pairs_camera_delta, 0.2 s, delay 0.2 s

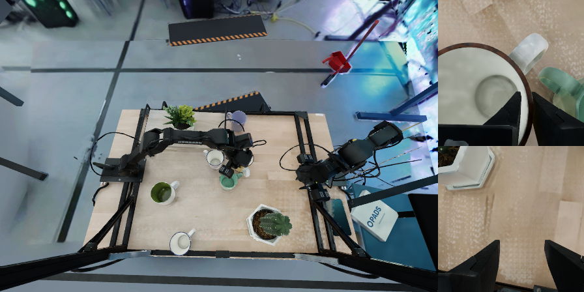R 335 155 747, -33 53 78, -12 -84 52, 36. L 98 93 861, 39 55 74, -54 79 -30, 7. Camera 932, 0 -41 -91

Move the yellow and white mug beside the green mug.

R: rotation rx=+0.0 ry=+0.1 rz=+0.0 grip=+1 | L: position x=+1 y=+2 z=+5 rotation rx=+0.0 ry=+0.2 rz=-0.2 grip=-7
